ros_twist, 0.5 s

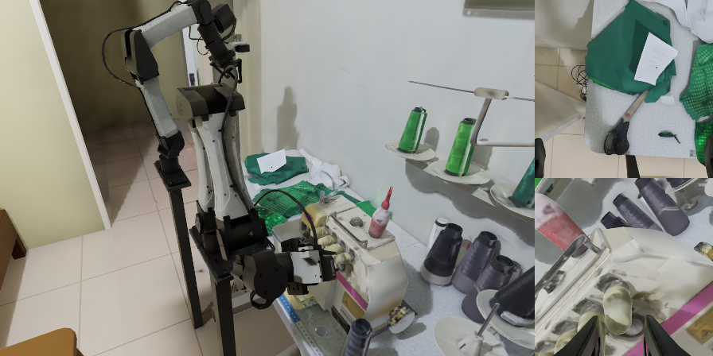R 155 -464 192, 97 -17 -18, -24 -70 -68, 29. L 278 269 396, 45 -1 -89, 2 -100 2, 98. Camera -180 -806 659, 42 75 -51, 87 -49 0

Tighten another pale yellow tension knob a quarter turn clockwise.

right_twist: {linear: {x: 0.005, y: -0.001, z: -0.001}, angular: {x: 0.00, y: 0.00, z: 0.02}}
right_gripper: {position: 0.029}
left_twist: {linear: {x: 0.000, y: 0.000, z: 0.000}, angular: {x: 0.00, y: 0.00, z: 0.00}}
left_gripper: {position: 0.098}
